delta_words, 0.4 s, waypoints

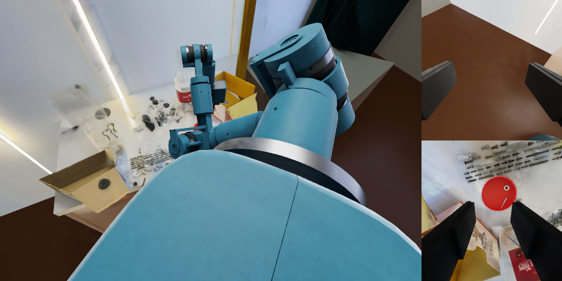R -14 670 651, -2 100 7, -99 -2 -13, 36. L -664 797 -205, -67 67 32, 45 3 89, 72. Base. Head -63 54. Camera 841, 0 81 58, 100 0 0

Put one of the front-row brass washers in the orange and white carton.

R left 71 down 43 near 126 tipnear 3 cw 22 tipleft 1 close 1 L right 0 tipaway 0 B500500501
